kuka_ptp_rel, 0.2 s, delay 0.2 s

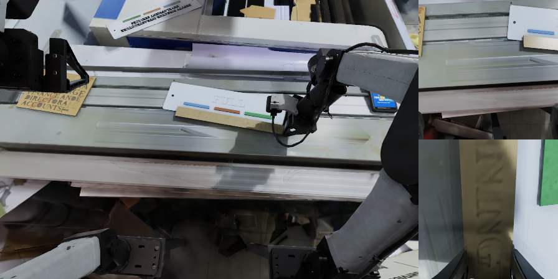R joints -2 117 79 -57 -15 -82, 352 -198 21, -7 26 -96, 98 -16 -12, 34. L joints 12 76 99 -85 7 12, 269 270 323, 49 -2 -87, -3 -100 1, 98. Camera 57 3 565, 42 4 -91, 5 -100 -3

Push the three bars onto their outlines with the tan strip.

R: PTP_REL {A1 -0.14, A2 -2.55, A3 -6.10, A4 4.52, A5 0.48, A6 -0.63}
R: GRIP(0.0)
